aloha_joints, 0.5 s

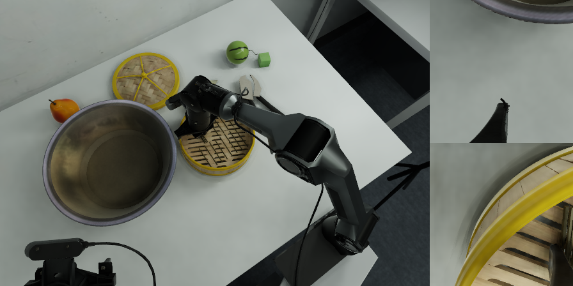R joints 19 130 -106 1 70 20, 427 -137 38, 0 1 -100, 1 -100 -1, 12. L joints -14 65 -53 0 60 15, 248 233 182, 34 -9 -94, -48 -87 -9, 77. Camera 144 1 783, 29 -20 -94, -54 -84 1
[-0.243, 1.142, -0.920, -0.007, 1.042, 0.260, 0.77, 0.327, 2.269, -1.842, 0.014, 1.215, 0.350, 0.12]

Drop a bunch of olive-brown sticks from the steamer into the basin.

[-0.243, 1.142, -0.920, -0.007, 1.042, 0.260, 0.79, 0.403, 2.098, -1.885, 0.179, 1.221, 0.684, 0.00]
